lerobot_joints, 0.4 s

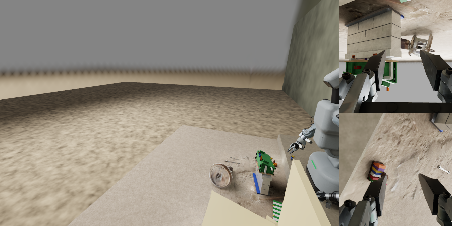R joints -128 40 39 104 -72 12 0, 172 -364 232, 53 27 -80, 62 52 58, 44. L joints 121 -44 -23 -81 149 42 -12, 142 357 223, 78 -38 -49, 43 90 -2, 45. Camera 602 1836 1219, 44 -86 -28, -89 -45 0
{"right_j1.pos": -128.1, "right_j2.pos": 40.2, "right_j3.pos": 39.2, "right_j4.pos": 104.3, "right_j5.pos": -72.4, "right_j6.pos": 12.2, "right_j7.pos": 0.3, "right_grip.pos": 43, "left_j1.pos": 120.8, "left_j2.pos": -44.4, "left_j3.pos": -22.5, "left_j4.pos": -80.8, "left_j5.pos": 149.1, "left_j6.pos": 42.1, "left_j7.pos": -12.5, "left_grip.pos": 44}

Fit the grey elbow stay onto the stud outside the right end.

{"right_j1.pos": -131.3, "right_j2.pos": 43.8, "right_j3.pos": 36.0, "right_j4.pos": 101.7, "right_j5.pos": -85.5, "right_j6.pos": 1.7, "right_j7.pos": 5.1, "right_grip.pos": 45, "left_j1.pos": 120.6, "left_j2.pos": -62.2, "left_j3.pos": -33.9, "left_j4.pos": -73.7, "left_j5.pos": 153.1, "left_j6.pos": 42.5, "left_j7.pos": -19.1, "left_grip.pos": 45}
